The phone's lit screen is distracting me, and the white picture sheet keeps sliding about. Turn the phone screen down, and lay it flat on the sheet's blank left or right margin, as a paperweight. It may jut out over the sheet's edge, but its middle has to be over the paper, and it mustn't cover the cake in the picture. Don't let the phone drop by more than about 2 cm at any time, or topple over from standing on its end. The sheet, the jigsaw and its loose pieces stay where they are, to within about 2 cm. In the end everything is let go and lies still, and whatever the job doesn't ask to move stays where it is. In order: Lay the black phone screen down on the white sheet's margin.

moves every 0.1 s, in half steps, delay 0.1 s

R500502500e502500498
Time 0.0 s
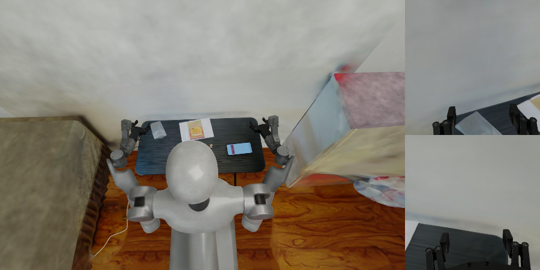C562 R565747400473528592596499528071e554774278 L405748398525526593597496475070e417775278

R498506500502500496500e509498487
R494512501501500490500e521494474
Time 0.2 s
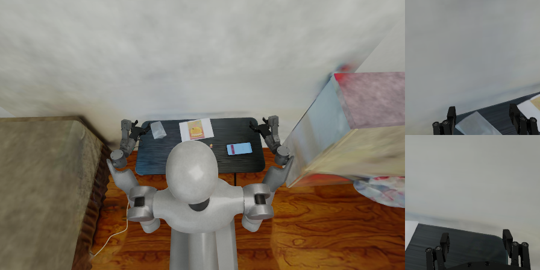C562 R565747400474528592596499528071e555774278 L405748398525526593597496475070e417775278

R490520497501500486500e530490461
R483524496502498484500e537484452
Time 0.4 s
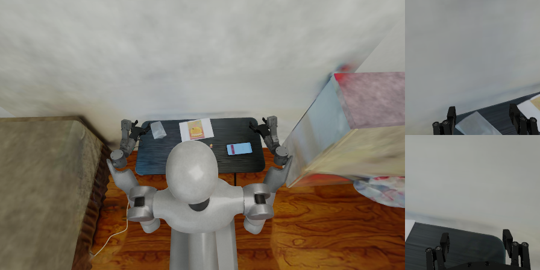C562 R565748400475528593596495527071e557773275 L405748398525526593597496475070e417775278

R477532492501498486500e544478443
R471540489501498488500e550470438
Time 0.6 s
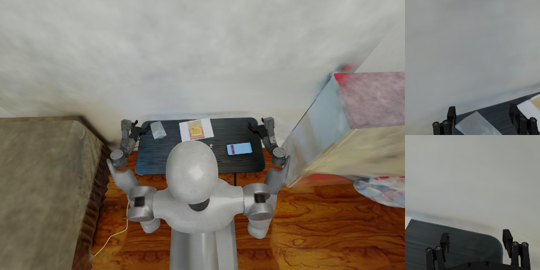C562 R563751400477528593596488527071e562771268 L405748398525526593597496475070e417775278

R464546484501498490500e553464434
R459552476497498494500e556456436
